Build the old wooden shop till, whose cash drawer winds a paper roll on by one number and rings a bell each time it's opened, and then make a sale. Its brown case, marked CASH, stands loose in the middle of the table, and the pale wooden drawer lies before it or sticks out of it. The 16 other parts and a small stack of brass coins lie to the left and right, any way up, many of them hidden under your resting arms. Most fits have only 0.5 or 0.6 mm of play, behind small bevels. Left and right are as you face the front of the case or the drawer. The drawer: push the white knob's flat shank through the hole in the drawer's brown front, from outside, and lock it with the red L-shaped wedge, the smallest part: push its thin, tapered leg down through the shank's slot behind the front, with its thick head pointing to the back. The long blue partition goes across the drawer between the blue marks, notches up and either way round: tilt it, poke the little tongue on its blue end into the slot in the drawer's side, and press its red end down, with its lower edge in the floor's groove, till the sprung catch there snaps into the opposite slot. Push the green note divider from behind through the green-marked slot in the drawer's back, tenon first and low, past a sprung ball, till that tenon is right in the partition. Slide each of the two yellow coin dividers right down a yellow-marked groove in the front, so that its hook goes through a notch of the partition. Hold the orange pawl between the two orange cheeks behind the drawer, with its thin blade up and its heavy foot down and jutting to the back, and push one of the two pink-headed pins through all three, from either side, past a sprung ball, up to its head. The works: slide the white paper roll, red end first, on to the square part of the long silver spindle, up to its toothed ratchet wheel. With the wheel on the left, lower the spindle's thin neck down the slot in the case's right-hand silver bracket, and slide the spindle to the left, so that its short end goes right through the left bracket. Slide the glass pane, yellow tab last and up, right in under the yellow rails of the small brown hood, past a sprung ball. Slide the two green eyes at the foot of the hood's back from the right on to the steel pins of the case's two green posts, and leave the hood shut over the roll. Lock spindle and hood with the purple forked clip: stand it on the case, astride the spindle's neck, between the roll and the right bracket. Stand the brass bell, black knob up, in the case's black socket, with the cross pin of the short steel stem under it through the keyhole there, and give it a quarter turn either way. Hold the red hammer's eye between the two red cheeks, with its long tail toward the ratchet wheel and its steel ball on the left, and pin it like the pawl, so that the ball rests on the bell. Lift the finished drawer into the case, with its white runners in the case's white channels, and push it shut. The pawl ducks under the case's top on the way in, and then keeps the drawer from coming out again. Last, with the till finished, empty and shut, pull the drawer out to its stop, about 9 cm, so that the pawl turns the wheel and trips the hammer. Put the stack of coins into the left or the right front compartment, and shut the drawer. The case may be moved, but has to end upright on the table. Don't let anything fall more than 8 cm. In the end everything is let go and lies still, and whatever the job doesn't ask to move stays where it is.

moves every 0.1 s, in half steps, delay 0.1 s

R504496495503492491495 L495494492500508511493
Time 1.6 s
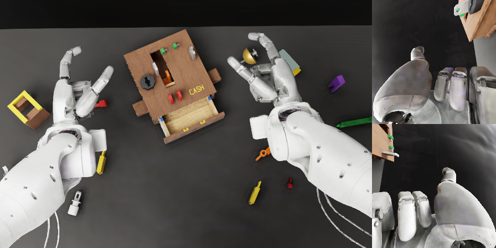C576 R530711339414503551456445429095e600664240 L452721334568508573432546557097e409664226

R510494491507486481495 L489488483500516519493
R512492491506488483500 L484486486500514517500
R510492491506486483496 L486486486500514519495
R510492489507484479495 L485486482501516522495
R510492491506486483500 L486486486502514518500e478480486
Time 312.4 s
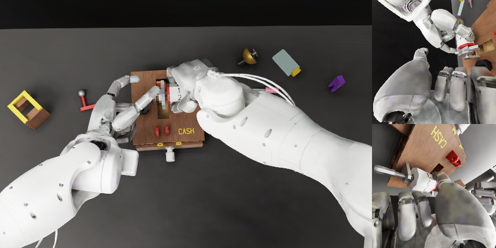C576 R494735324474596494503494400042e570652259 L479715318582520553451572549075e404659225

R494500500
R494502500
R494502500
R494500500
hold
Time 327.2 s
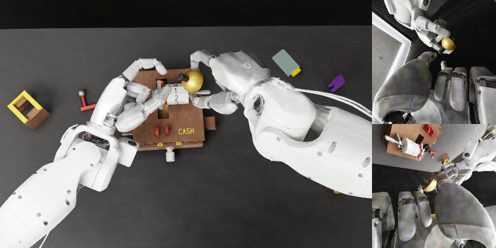C576 R506694317447584511493509401044e603642247 L491690316596487525478520595025e408670220

L511500504
L509500503
L508498503
L508498503
L508500503e510514495
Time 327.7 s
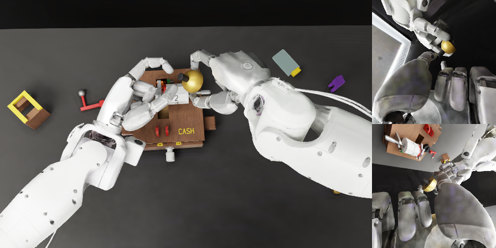C576 R506694317447584511493509401044e603642247 L493690316596486525478520595025e410672220

L508500503e511516493
L508504501
L508500503
L504500501
L504500501
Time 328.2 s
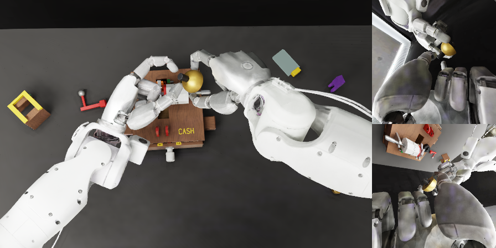C576 R506694317447584511493509401044e603642247 L495689317596486525478520595025e412674220

L506500502
L508500503
L508500503
L506500502e508512495
L506500502e508514495
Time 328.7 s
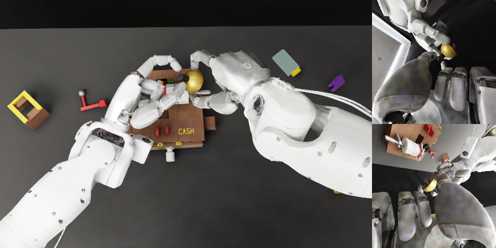C576 R506694317447584511493509401044e603642247 L497689317596486525478520595025e413674220

L508502501
L504500501498500499476
L499500502500498500476
L499500502500500500492
L497500501500500500492
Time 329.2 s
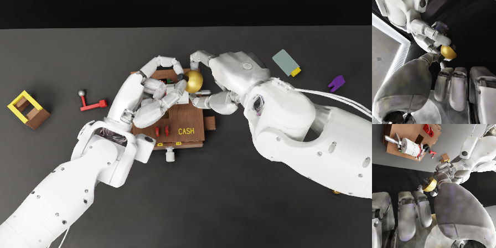C576 R506694317447584511494509401044e603642247 L498689318596487525478521595011e414676220

L498500499500500500492
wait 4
R500500500500500500515
R500500500500500500515
R500500500500500500512
hold
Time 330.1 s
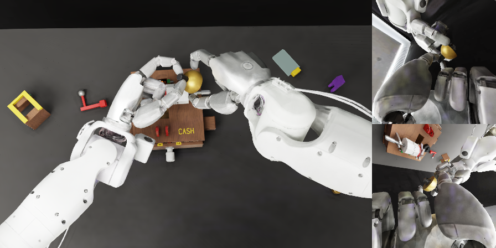C576 R506694317447584511493509401051e603642247 L498689318596487525478520595011e414676220

hold
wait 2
R512480496
R525460494
R531452496
R532450494
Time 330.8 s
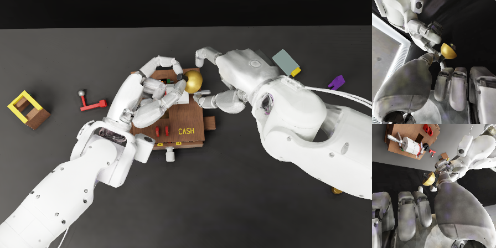C576 R509688317447584511494509401053e606640245 L498689318596487525478521595011e414676220

R520472499
R506494502
hold
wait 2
L496514501503504510492e496492505
L481552500507514539492e483472513
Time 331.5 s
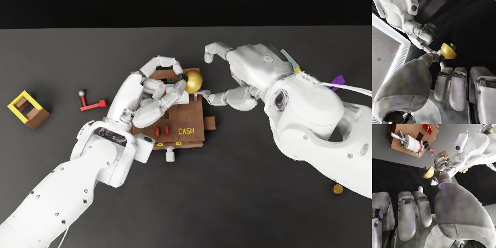C576 R512683316447584511493509401053e609638243 L498690317597489523479519596011e413673221

L446594502509522569492e467448520
L402614507507524581492e461436520
L378600509505520576492e465440515
L404562508501510551492e476458506
L457520506500502519492e490484503
